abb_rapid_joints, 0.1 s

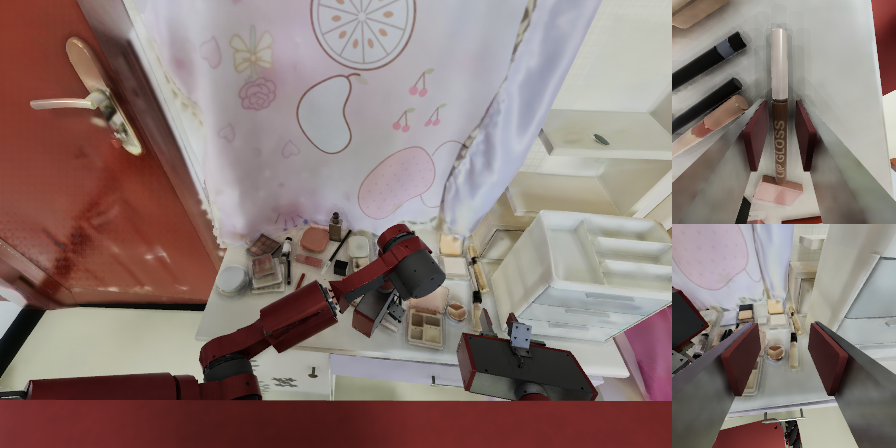R joints 100 -74 -133 -145 -34 99 40, 331 -289 167, 89 -17 -42, -18 -98 0, 40. L joints -110 -132 148 -59 3 105 58, 406 -95 14, 0 1 -100, -83 56 1, 22. Torso joints 548. Base. Head 0 50. Camera 95 0 708, 65 0 -76, 0 -100 0
T_ROB_R: MoveAbsJ [100.5,-74.2,-133.1,-145.4,-33.8,99.5,40.1], vmax, fine, tool0;
T_ROB_R: g_MoveTo 39.7;
T_ROB_L: MoveAbsJ [-109.6,-131.8,147.6,-59.0,3.1,104.7,58.1], vmax, fine, tool0;
T_ROB_L: g_MoveTo 22.0;
Set_torso [548.2];
Set_base [0.0,0.0,0.0];
Set_head [0.0,50.0];

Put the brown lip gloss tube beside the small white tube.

T_ROB_R: g_MoveTo 39.1;
T_ROB_L: MoveAbsJ [-109.6,-131.9,147.6,-59.5,3.1,105.4,58.1], vmax, fine, tool0;
T_ROB_L: g_MoveTo 26.6;
Set_base [-0.2,0.2,0.0];
Set_head [0.0,49.9];
